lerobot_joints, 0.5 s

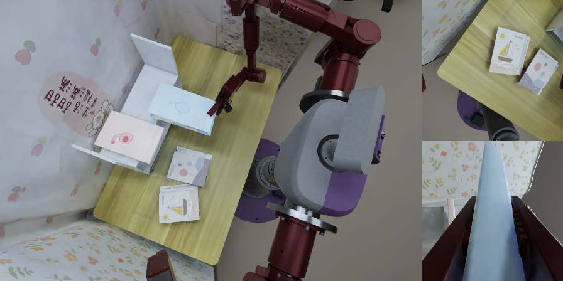R joints 3 86 -71 -111 -82 94 62, 349 -76 257, 20 92 34, -19 -31 93, 15. L joints 79 -107 94 115 -21 64 -28, 276 417 423, 27 -2 -96, 62 -76 19, 92. Camera 243 190 1043, 8 -21 -97, -93 -36 0
{"right_j1.pos": 2.7, "right_j2.pos": 86.3, "right_j3.pos": -71.4, "right_j4.pos": -111.2, "right_j5.pos": -82.3, "right_j6.pos": 94.1, "right_j7.pos": 62.1, "right_grip.pos": 16, "left_j1.pos": 78.8, "left_j2.pos": -107.1, "left_j3.pos": 93.6, "left_j4.pos": 114.7, "left_j5.pos": -21.0, "left_j6.pos": 63.6, "left_j7.pos": -28.2, "left_grip.pos": 100}

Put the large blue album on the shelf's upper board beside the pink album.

{"right_j1.pos": 20.1, "right_j2.pos": 92.1, "right_j3.pos": -77.3, "right_j4.pos": -108.9, "right_j5.pos": -60.5, "right_j6.pos": 81.1, "right_j7.pos": 84.2, "right_grip.pos": 0, "left_j1.pos": 78.5, "left_j2.pos": -107.3, "left_j3.pos": 93.5, "left_j4.pos": 115.1, "left_j5.pos": -21.1, "left_j6.pos": 63.6, "left_j7.pos": -28.2, "left_grip.pos": 100}
